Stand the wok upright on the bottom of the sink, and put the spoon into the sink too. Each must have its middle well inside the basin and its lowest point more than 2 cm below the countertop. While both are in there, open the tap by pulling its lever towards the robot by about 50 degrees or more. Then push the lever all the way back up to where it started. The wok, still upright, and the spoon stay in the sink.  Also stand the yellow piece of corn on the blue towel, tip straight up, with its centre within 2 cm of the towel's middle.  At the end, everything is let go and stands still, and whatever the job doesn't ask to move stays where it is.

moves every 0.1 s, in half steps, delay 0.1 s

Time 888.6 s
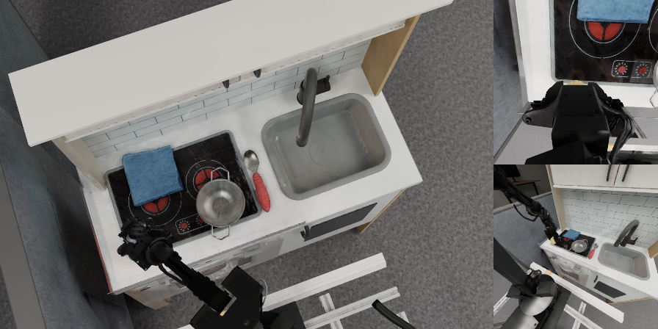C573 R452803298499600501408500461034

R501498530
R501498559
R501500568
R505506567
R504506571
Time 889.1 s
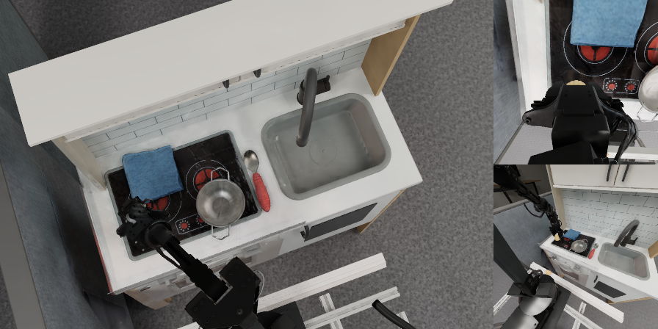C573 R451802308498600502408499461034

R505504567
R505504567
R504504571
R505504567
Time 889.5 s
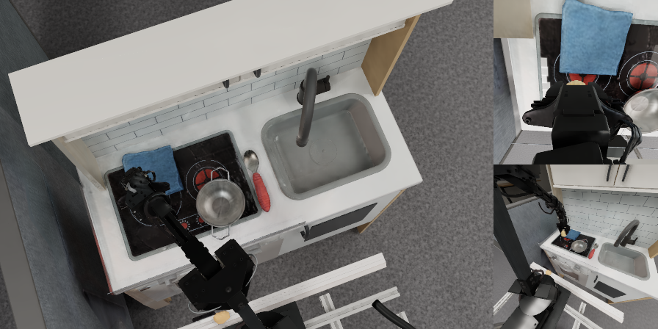C573 R451801322499600502408500461034

R505508564
R504510560
R504512551
R505512540
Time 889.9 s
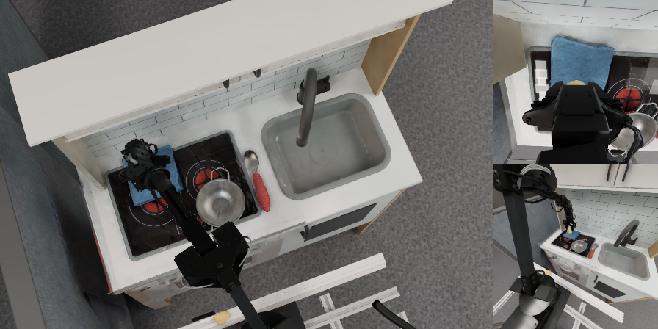C573 R451801334499600502408500461034

R504520524
R503526511
R503526506
R500522506
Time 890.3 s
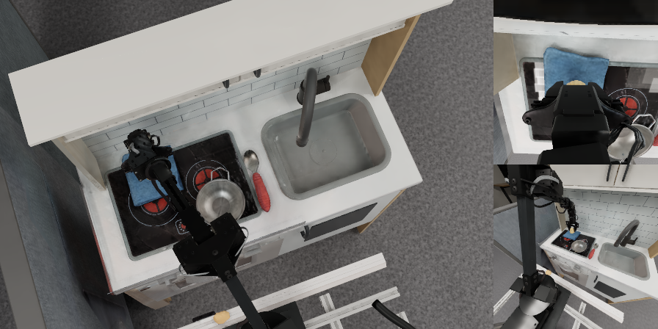C573 R452805338500600500408500462034

R498518507
R501516507
R500518506
R500516508
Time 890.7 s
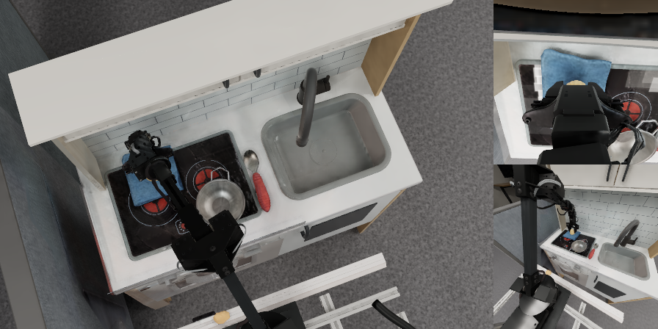C573 R451808338500600500408500461034

R500512506501500501518
R500504506503500503518
R503506503501500501512
R503506503
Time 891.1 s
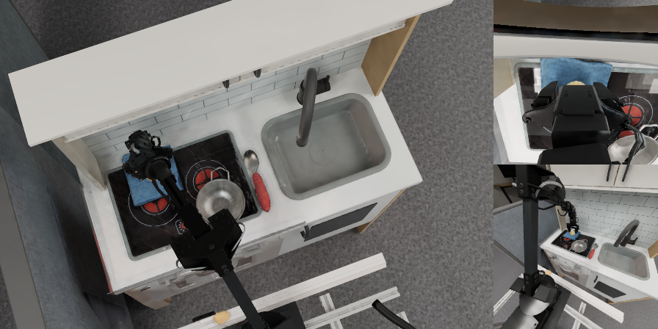C573 R451809339500600501408500461050

R501504501
R501504501
R500504500
hold
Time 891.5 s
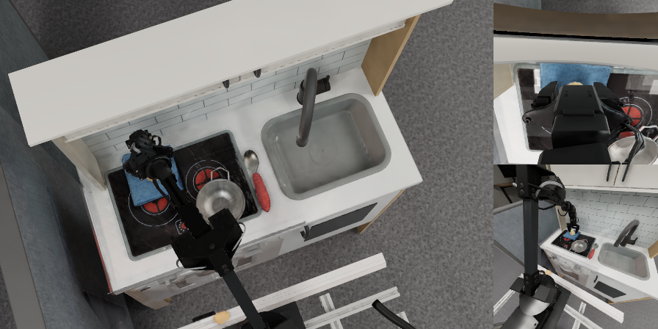C573 R451809339499600502408500461050

hold
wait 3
R504456499
R511412497
R537424495501502504500
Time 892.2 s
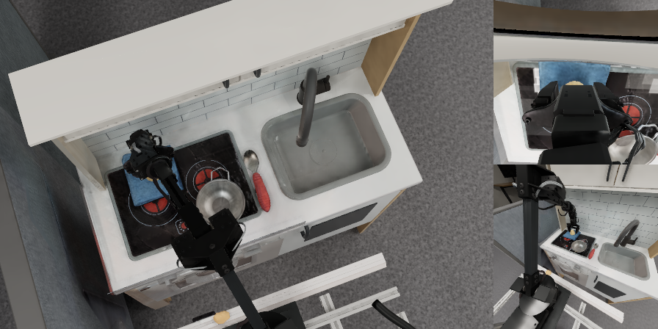C573 R452807339500600500408500461050

R557450499504504510500
R572474492498508510500
R548486496498506507500
R547486494498506507500
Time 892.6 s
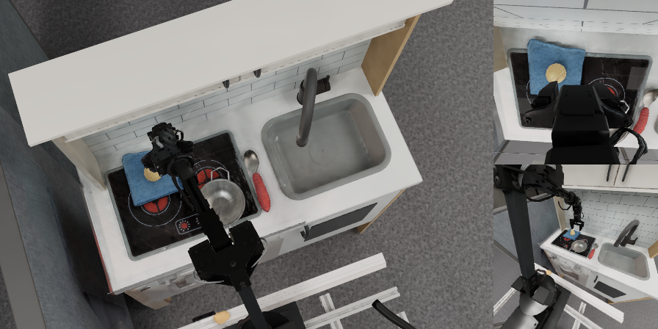C573 R463797339496600501407497462050

R558486492500504508500
R570486486498506510500
R551488496501508507500
R548496493500506506500
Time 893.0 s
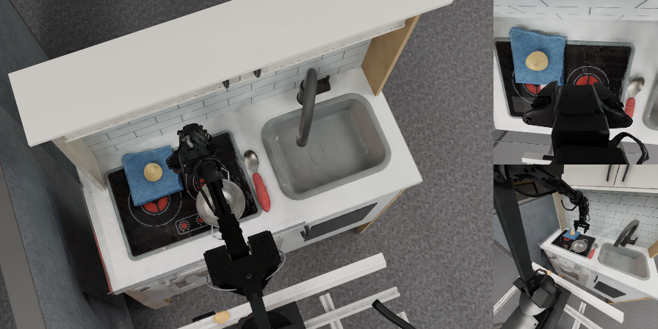C573 R474795337491600501407492464050

R560502487497504506500
R567502483497506506500
R548500493500508506500
R544508491500506503489
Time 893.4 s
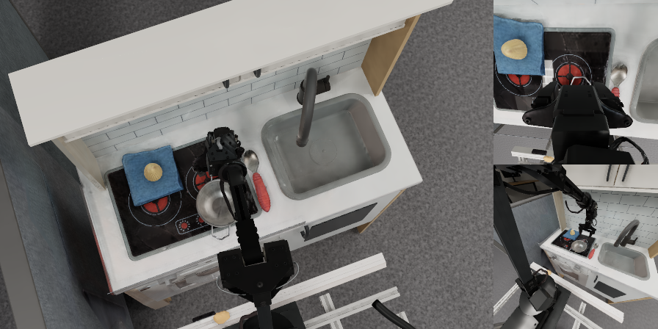C573 R486796336488599500407489466050

R556518486497504500489
R558522483496506501494
R546514490499506501500
R534512490499506501491
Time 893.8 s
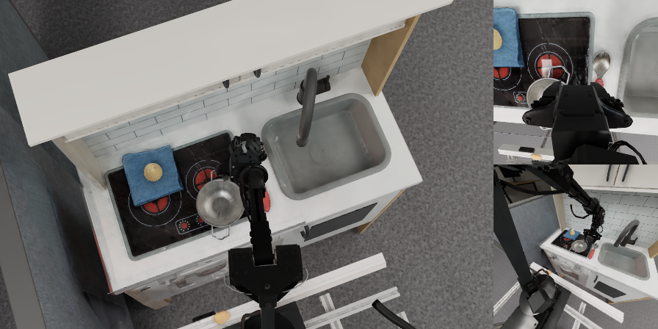C573 R496800334488599499406488467040

R531512489499504501491
R530512491499504501495
R524510491
R519508491
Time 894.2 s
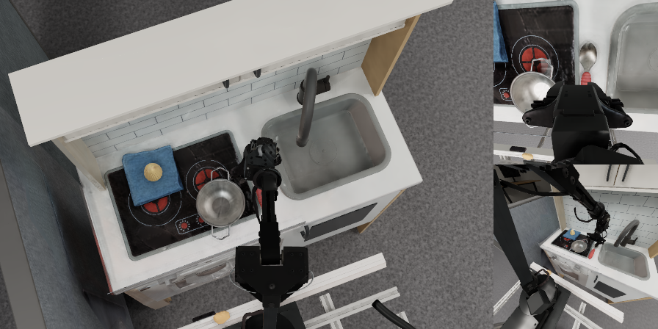C573 R502802333488599499406488468032

R516508493
R513506493
R511506495
R510506493497502500500
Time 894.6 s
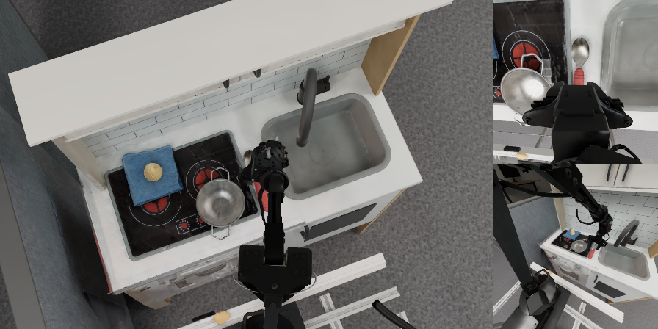C573 R505803332488599499406489468032

R511506495
R507506493
R503504494
R500504497
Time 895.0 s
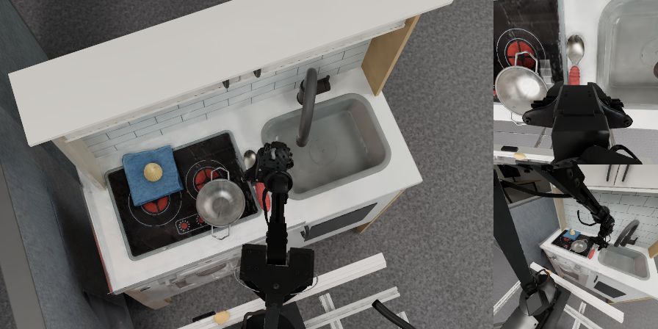C573 R507803331488599499405489469032

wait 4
R496520498499502501505
R493536501500500500505
R492542497
R492538497
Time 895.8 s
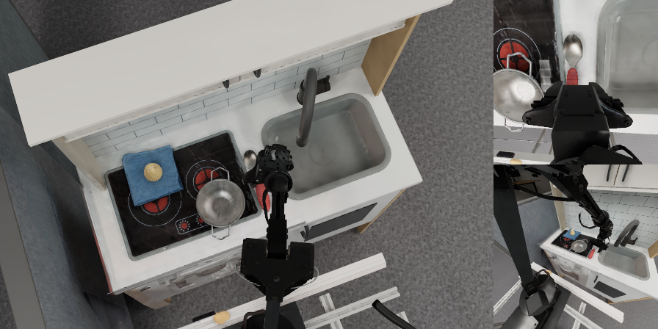C573 R508808332489599499405489470036

R493524498
R493512498
R494504500499500501464
R496502501499500501464
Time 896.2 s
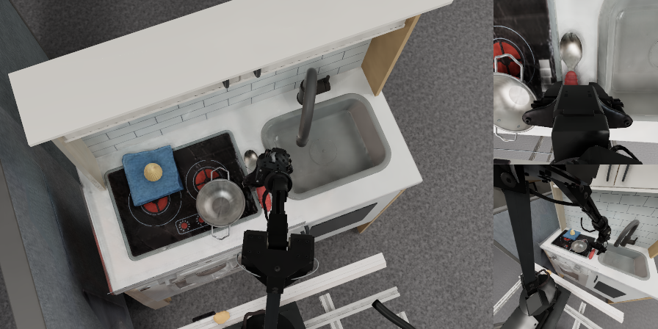C573 R508813331489599499405489471029

R496500501501500501478
R496500501501500501481
R494500500499500501481
R496500501500500500481
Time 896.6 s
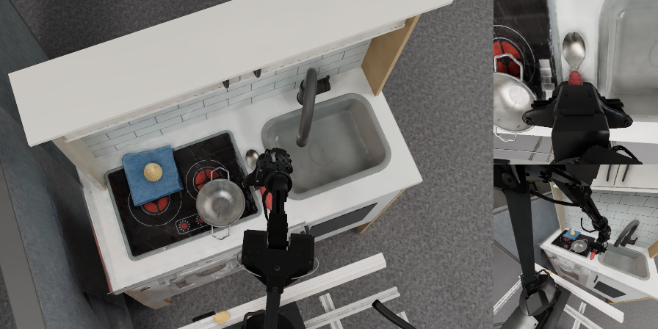C573 R507813331488599499405489470020

R498454504
R504408507
R504430507
R504464516507502499490
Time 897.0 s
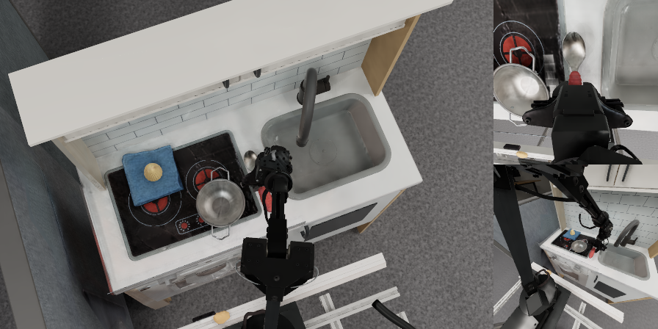C573 R507805330487599496405486471020

R504488504
R504492502
R504494502
R503494503
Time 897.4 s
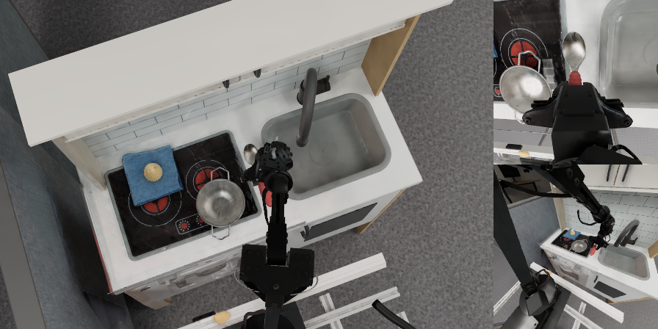C573 R506803331487599498405486471020

R503496503
hold
hold
hold
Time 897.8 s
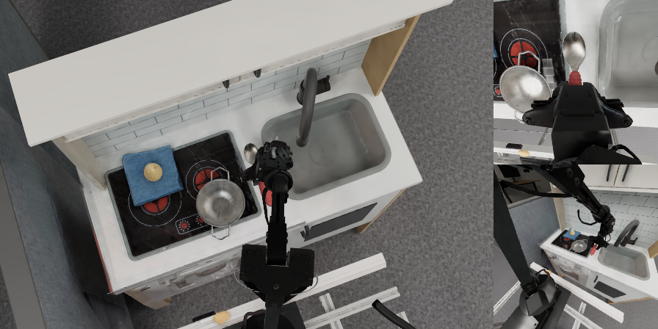C573 R507802331487599498405487471020

R523496489500514492490
R543492476498528483490
R553494474498532480490
R559498475496532482490
R565504485493522484490
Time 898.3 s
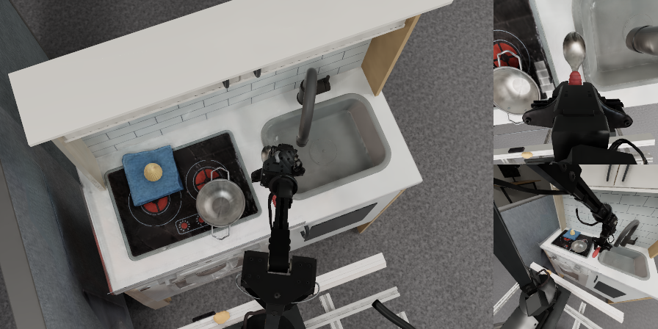C573 R514801329498600497401498489020

R572510495492512486490
R564510497492510488490
R561514509493504490490
R565520519492500491490
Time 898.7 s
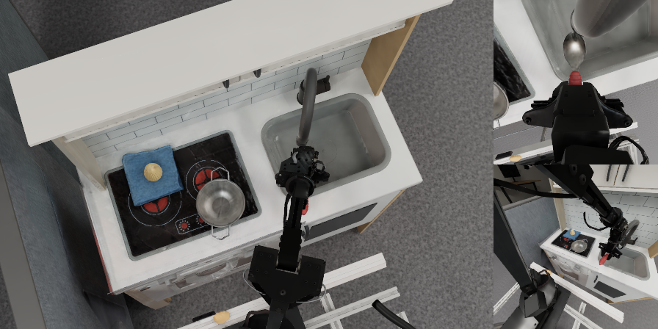C573 R527802328508599493400508497020

R569522520490500493490
R548518513493500496490
R543518522
R549518537497498497490
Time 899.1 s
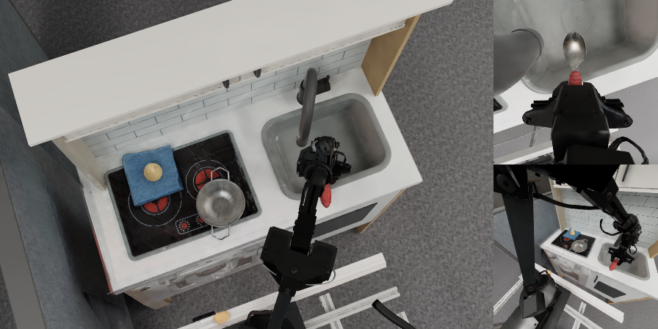C573 R538805332513599489401513497020

R558522544
R538518525
R526516536506502506490
R520512556514502512490
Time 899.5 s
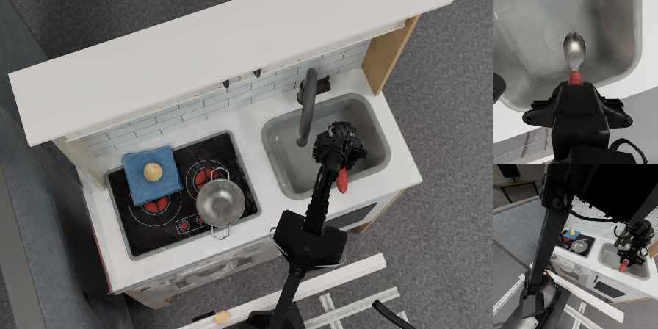C573 R547807340515598489401515496020

R521516568518504516490
R513514543511502512490
R512538527505502509490
R511556526507502510490
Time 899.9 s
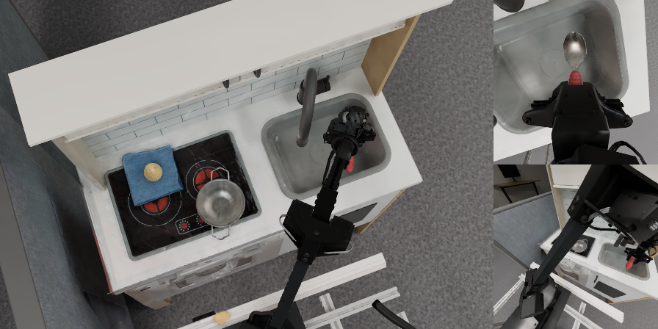C573 R551809351509600498400509498020

R512562527507502510490
R508540517504502507490
R505532509504502504490
R503534506
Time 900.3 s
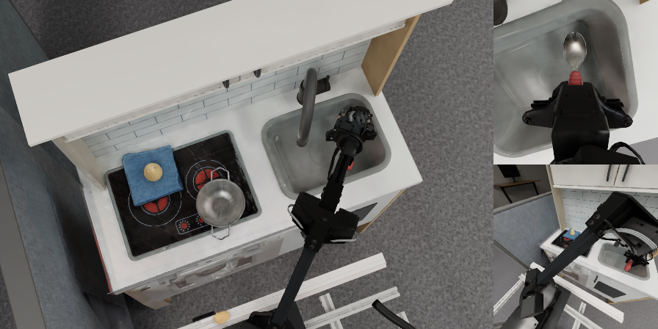C573 R552818354504600500400504499020

R501536501
R503532500
R503524503
R501520501
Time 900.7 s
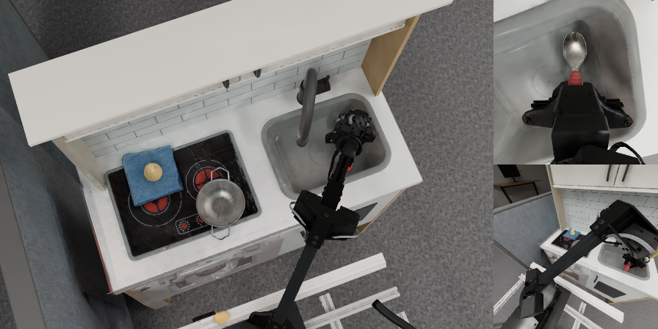C573 R552824355503600500400503499020

R501520501501500504490
R503518503
R503518503
R501516501
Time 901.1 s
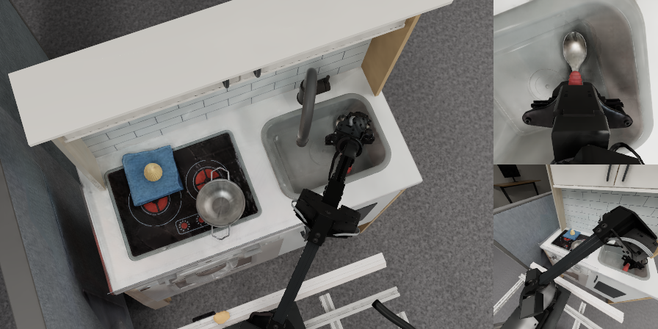C573 R553827355502600499400502499020

R500510503504502502514
R500504503504502502514
R500504500501500501511
hold
